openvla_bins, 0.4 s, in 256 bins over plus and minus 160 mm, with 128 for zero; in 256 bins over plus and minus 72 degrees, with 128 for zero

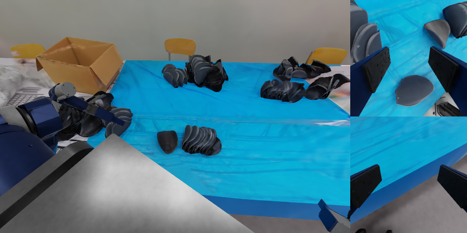R 614 362 638, 41 -4 91, 83 43 -36, 86. L -297 27 875, 52 38 77, 76 20 -61, 55. Base. Head 35 49. Camera 855, -1 -66 -75

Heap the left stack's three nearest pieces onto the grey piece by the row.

128 128 128 128 128 128 255 64 137 160 128 130 131 167 128 128 128 128 128
